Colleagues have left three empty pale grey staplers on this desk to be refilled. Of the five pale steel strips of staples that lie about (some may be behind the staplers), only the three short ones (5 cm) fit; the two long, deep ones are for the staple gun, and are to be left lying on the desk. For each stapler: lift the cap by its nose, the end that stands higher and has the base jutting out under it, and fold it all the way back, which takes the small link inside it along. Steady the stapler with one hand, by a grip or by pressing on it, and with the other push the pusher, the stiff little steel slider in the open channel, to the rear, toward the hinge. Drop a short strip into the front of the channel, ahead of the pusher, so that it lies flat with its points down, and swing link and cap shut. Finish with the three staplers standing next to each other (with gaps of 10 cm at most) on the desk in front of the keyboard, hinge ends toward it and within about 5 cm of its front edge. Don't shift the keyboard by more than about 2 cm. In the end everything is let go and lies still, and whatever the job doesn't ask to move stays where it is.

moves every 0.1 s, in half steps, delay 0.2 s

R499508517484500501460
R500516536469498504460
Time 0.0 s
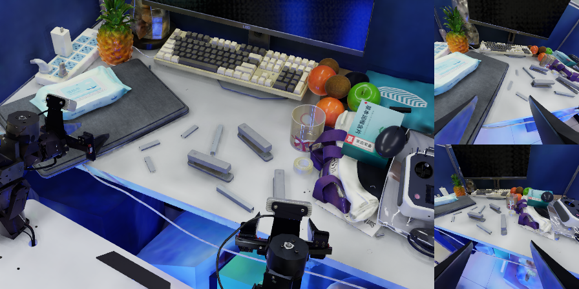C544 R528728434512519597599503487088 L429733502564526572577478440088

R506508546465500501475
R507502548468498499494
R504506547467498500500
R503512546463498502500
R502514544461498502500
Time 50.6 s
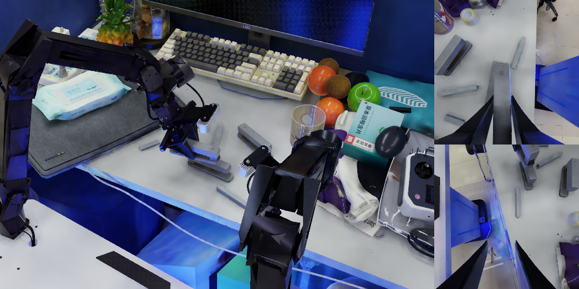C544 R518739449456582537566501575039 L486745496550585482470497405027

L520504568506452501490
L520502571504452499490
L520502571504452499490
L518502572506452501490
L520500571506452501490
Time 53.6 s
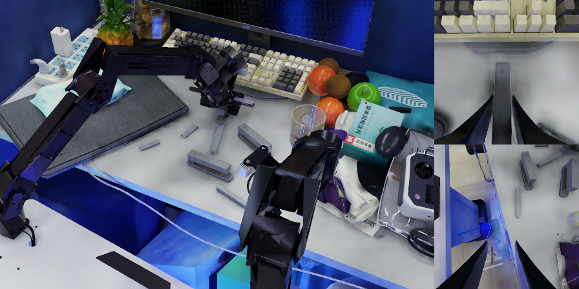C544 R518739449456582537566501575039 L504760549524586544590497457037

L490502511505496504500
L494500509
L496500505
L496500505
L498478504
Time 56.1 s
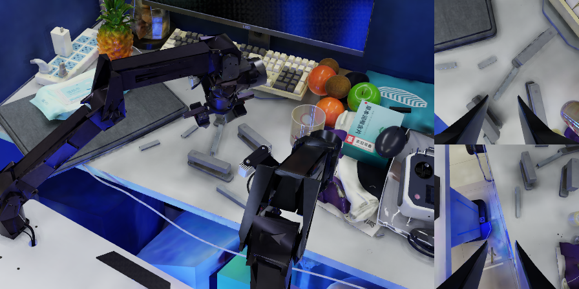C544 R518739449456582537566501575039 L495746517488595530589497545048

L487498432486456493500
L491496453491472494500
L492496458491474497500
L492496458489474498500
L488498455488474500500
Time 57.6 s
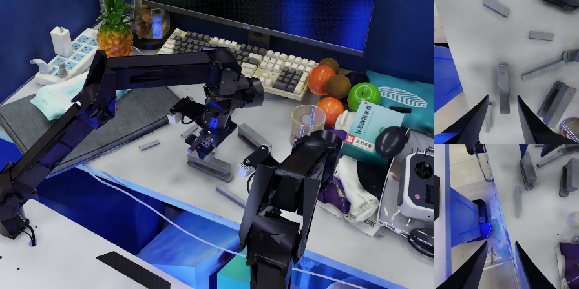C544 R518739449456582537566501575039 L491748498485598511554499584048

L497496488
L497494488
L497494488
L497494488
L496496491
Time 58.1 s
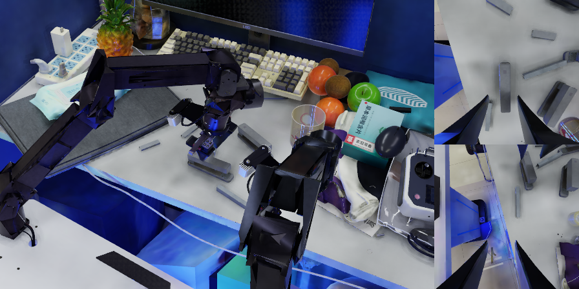C544 R518739449456582537566501575039 L491748497485598511553499585048

L497498495
hold
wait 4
L506522506
L515546512
L512566511
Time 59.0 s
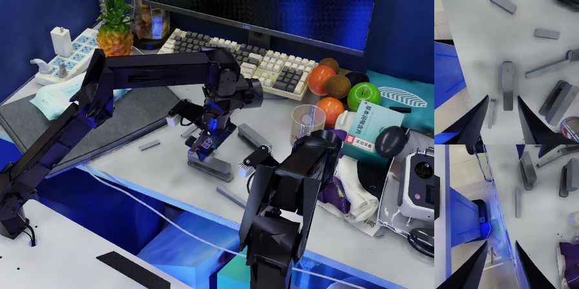C544 R518739449456582537566501575039 L491748496485598509553500585048

L501576509
L500556507
L506534506
L506516506
L502510503
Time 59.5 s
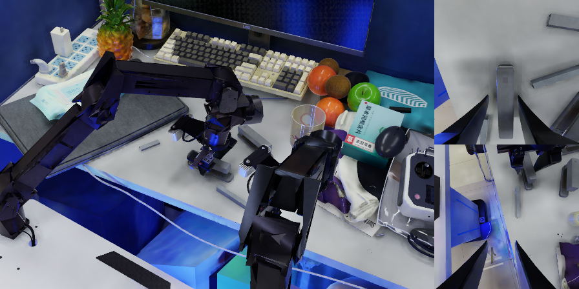C544 R518739449456582537566501575039 L492760497485598509553500585048

L499510503498500501469
L499510503499500503469
L499508503499502503482
L498508501499502503491
L498508501501502502491
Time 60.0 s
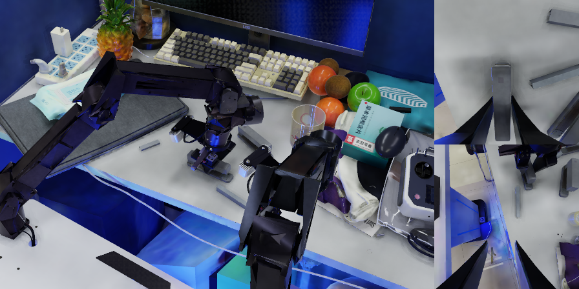C544 R518739449456582537566501575039 L492760497485599509553500585027

L499508503500500500491
L498484501
L498458501
L498438501
L498428501
L497452499
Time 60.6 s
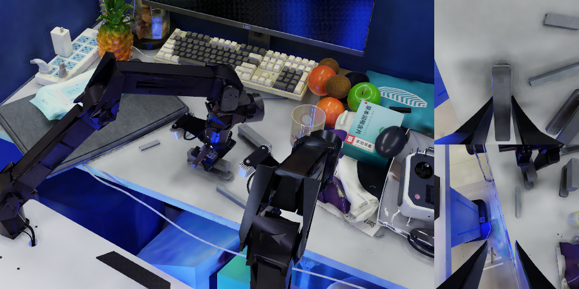C544 R518739449456582537566501575039 L493755497485598509553501585027

L496476498
L496490498
L499492498
L500492500
L502490499
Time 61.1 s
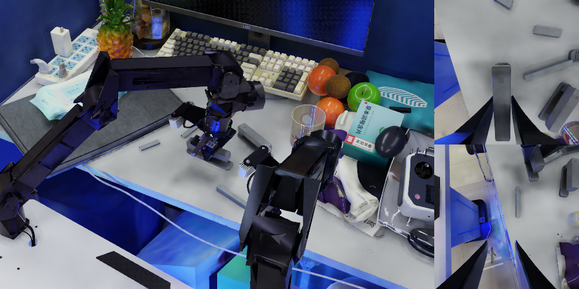C544 R518739449456582537566501575039 L492751497484598509553501585027

L502490499
L500492500
L501494502
L503494501
L502496499
hold
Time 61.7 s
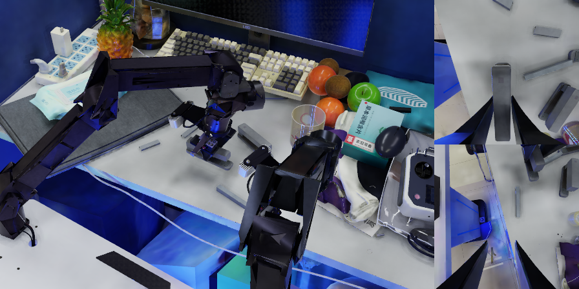C544 R518739449456582537566501575039 L492750497485598509553501585027

hold
hold
L500500500493544504490
L500500500487588509490
L500500500483616511490
L500504500483622514490
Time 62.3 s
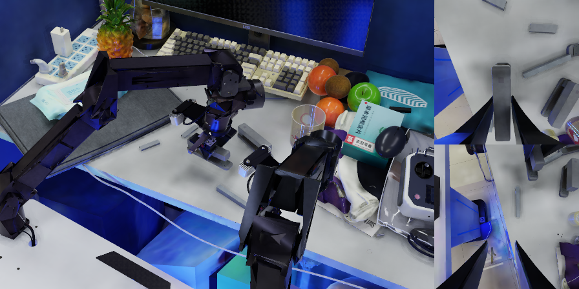C544 R518739449456582537566501575039 L492749497485599509571505570027

L500506500483624514490
L498506501483624514490
L498506501483624514490
L499508503483624514490
L501508502482626512490
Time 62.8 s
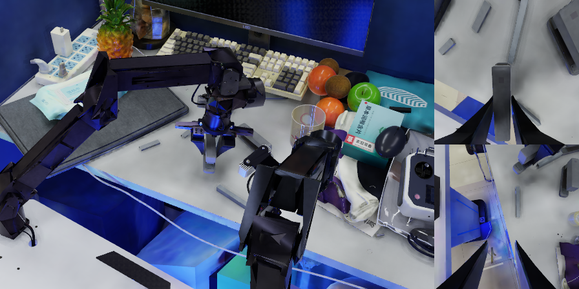C544 R518739449456582537566501575039 L492748497485599508597516481027

L501506502482626512490
L501506502483624514490
L501506502483624514490
L503508501483624514490
L503508501482624512490
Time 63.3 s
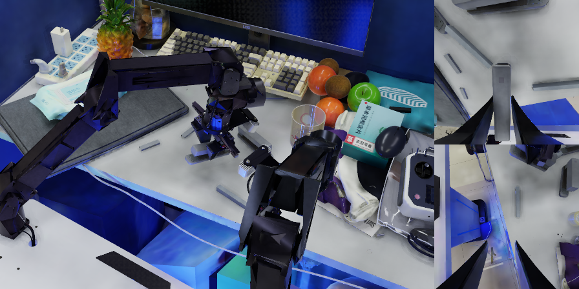C544 R518739449456582537566501575039 L492748497485598508538513408027

L503506501482624512490
L500506500482626512490
L476516489482592498490
L452522481479558483490
L451518479480532473490
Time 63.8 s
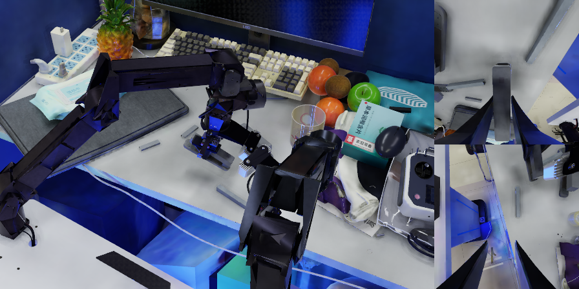C544 R518739449456582537566501575039 L489751496483598507450497413027

L456520483483524470490
L456524481485522474490
L456522476483524470490
L457520478481526467490
L481518486486518475490
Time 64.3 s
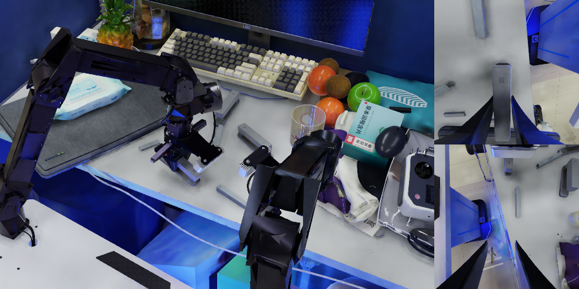C544 R518739449456582537566501575039 L472755490500600493433495426027

L507518496493510485490
L516518499497504492490
L512520497497504495490
L507524496
L507524496
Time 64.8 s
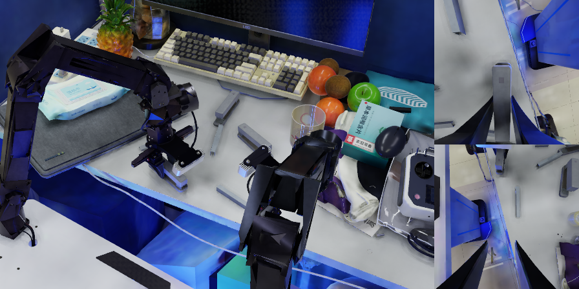C544 R518739449456582537566501575039 L468758489509599488428498431027

L508516497
L508510497
L508510497498500497514
L506508498498500497514
L506508498497500499510
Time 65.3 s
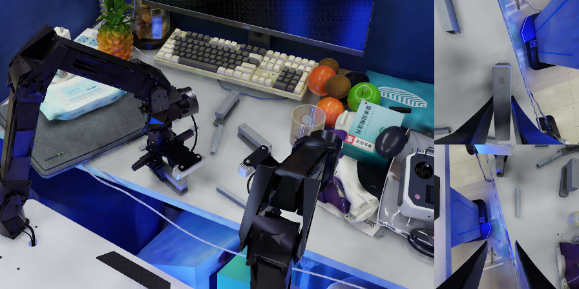C544 R518739449456582537566501575039 L469760489510599488427499431030

L505508497
L503506498
L503502498
hold
hold
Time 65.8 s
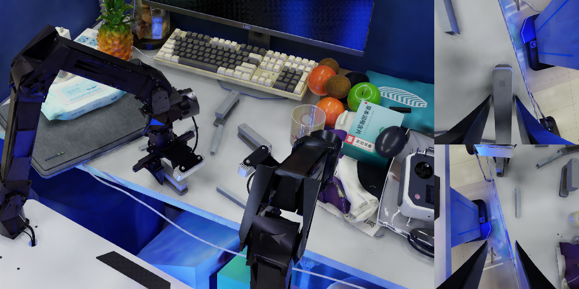C544 R518739449456582537566501575039 L469761488510599487427498432040

hold
L500478500
L500454500
L499436498
L496430498
R477504520495502496500 L480438510495500496500
R454506539493502493500 L468444523489500490500
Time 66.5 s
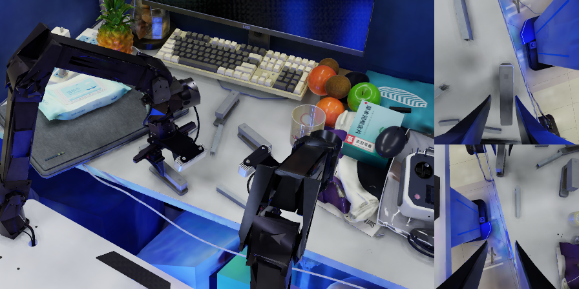C544 R518739449456582537566501575039 L470751489511599487427499432040

R467504533497504495500 L473464520491500494500
R474506534496508493500 L470482527488502489500
R464508540495508492500 L457492537483504485500
R449508550495506492500 L446494552481502481500
R471504536496506493500 L466494529487504487500
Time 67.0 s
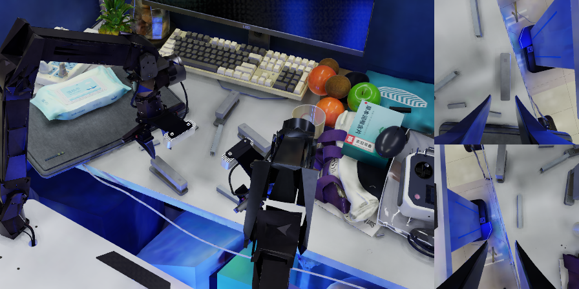C544 R508740456460585533566502575039 L463744497519596478429498430040

R472506535496506493500 L467494526486506485500
R462508541495506492500 L458494534481504481500
R450510547495506492500 L446496549480502480500
R470504534496506493500 L468496528486504485500
R471504536496506493500 L470494524485506484460
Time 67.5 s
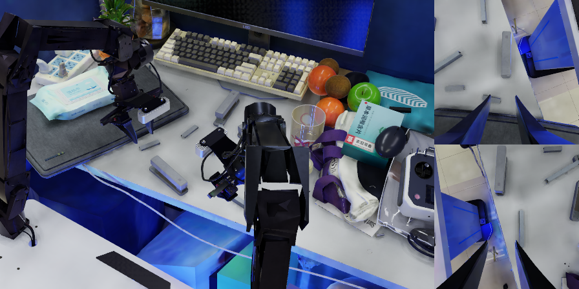C544 R497742465465589530568502573039 L452744508532588466429498430040

R462506541495506492500 L462492534481504481460
R448510545493504490500 L447494547478502481475
R469508530496504493500 L466492525484504486495
R470508531495506492500 L470492517486504485500
R462508541493506490500 L469490522485504484500
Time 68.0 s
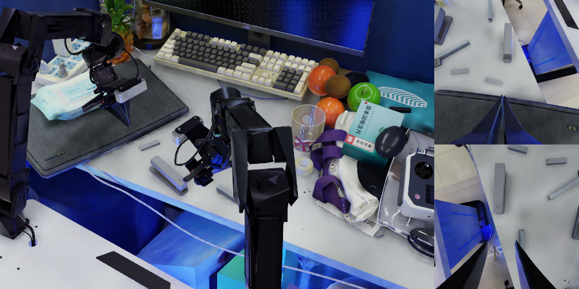C544 R487743474469591527569502573039 L443744518542579456428499430000

R448508545493506490500 L460492531483502485500
R447510544492506491500 L477492512486502490500
R453508542492506491500 L493490497491502494500
R462508534492506491500 L501490490
R472508527495504492500 L502492492
